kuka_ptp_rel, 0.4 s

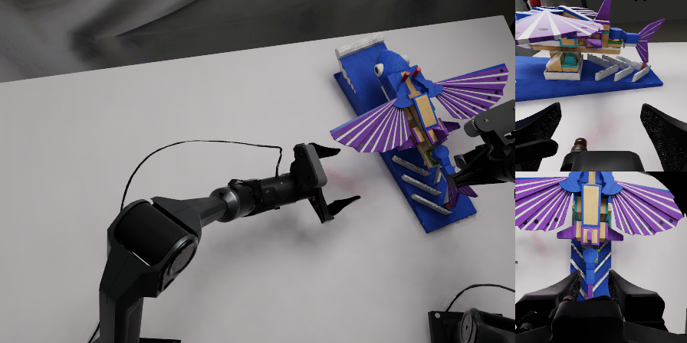R joints -21 66 -45 26 46 -52, 283 -325 187, 53 14 -84, 30 -95 3, 34. L joints -34 126 -63 49 -45 -20, 320 -122 80, 25 -91 -34, -97 -22 -11, 99. Camera -4 -1 843, 42 6 -91, -8 -99 -10

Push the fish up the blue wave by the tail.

R: PTP_REL {A1 -6.25, A2 -2.98, A3 4.91, A4 2.45, A5 1.59, A6 -7.91}
R: GRIP(33.6)
L: GRIP(99.5)
